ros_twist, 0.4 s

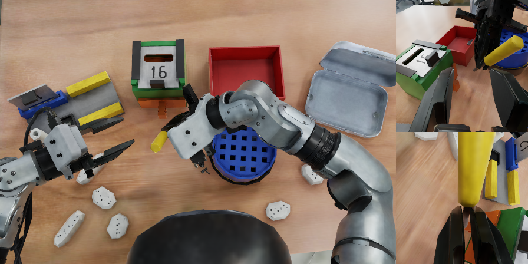R 267 62 112, -5 76 -65, 78 43 45, 5. L 253 132 161, 42 -87 -24, -91 -41 -11, 35. Camera 113 16 689, 25 -1 -97, -4 -100 0

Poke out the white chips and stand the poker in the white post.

right_twist: {linear: {x: 0.022, y: -0.029, z: 0.006}, angular: {x: 0.14, y: 0.12, z: -0.11}}
right_gripper: {position: 0.000}
left_twist: {linear: {x: 0.011, y: -0.051, z: 0.012}, angular: {x: 0.11, y: -0.15, z: -0.08}}
left_gripper: {position: 0.034}
